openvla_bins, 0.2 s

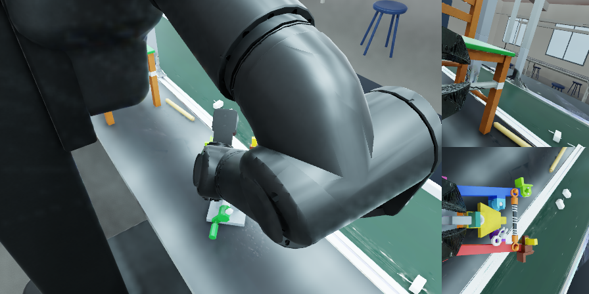R 21 71 816, 12 10 99, 99 11 -14, 23. L -330 -222 1048, 41 -46 79, 21 89 42, 27. Camera 717, 0 -75 -66

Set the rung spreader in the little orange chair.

128 128 128 128 128 128 54 128 128 128 128 128 128 72
